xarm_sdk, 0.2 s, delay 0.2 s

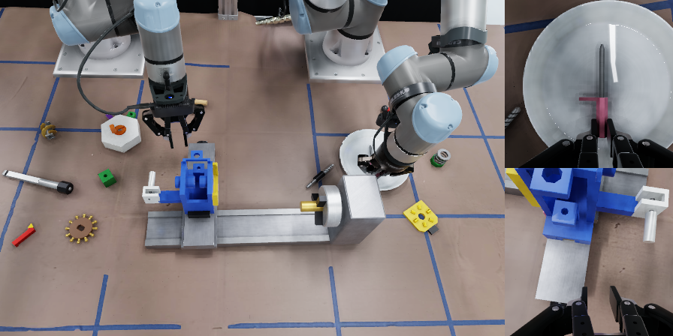R 400 -110 84, 30 4 -95, 18 -98 2, 29. L 449 372 23, -16 2 -99, 13 99 0, 13. Camera 869 17 792, -49 6 -87, 2 100 5
right.set_servo_cartesian([400.4, -109.5, 84.4, 178.9, -17.7, 10.6])
right.set_gripper_position(286)
left.set_servo_cartesian([449.3, 372.1, 22.5, 179.9, -9.4, 172.4])
left.set_gripper_position(124)

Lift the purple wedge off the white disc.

right.set_servo_cartesian([382.3, -139.1, 83.0, 178.9, -15.3, 15.7])
right.set_gripper_position(289)
left.set_servo_cartesian([448.5, 372.7, 21.5, 179.8, -9.4, 172.4])
left.set_gripper_position(0)
